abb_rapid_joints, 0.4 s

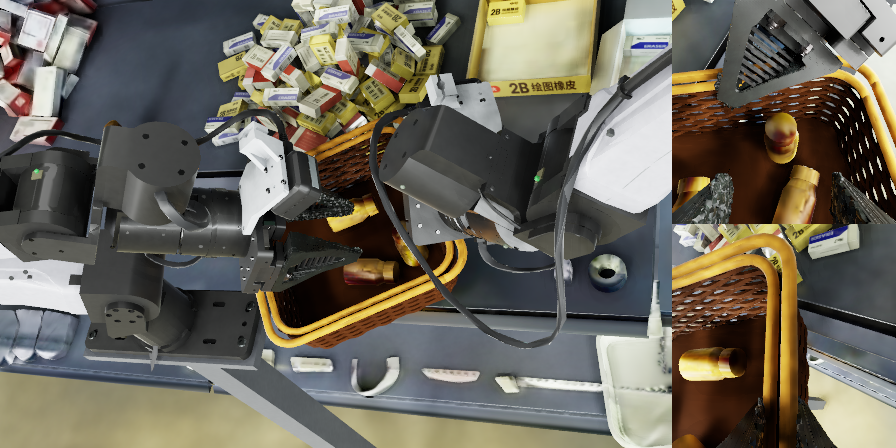R joints 81 83 31 10 21 57, 116 30 73, 47 62 -63, 40 -79 -47, 13. L joints -78 26 15 -28 -6 -5, 60 93 104, 25 -74 -62, -95 -32 0, 48. Camera -255 -194 699, 44 40 -81, 17 -92 -36
T_ROB_R: MoveAbsJ [81.5,82.9,30.5,9.8,21.0,56.6], vmax, fine, tool0;
T_ROB_R: g_MoveTo 13.3;
T_ROB_L: MoveAbsJ [-78.2,25.8,15.4,-28.1,-5.6,-5.0], vmax, fine, tool0;
T_ROB_L: g_MoveTo 48.4;

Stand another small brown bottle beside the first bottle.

T_ROB_R: g_MoveTo 0.0;
T_ROB_L: MoveAbsJ [-77.0,31.4,13.1,-19.4,-4.5,-4.4], vmax, fine, tool0;
T_ROB_L: g_MoveTo 49.3;
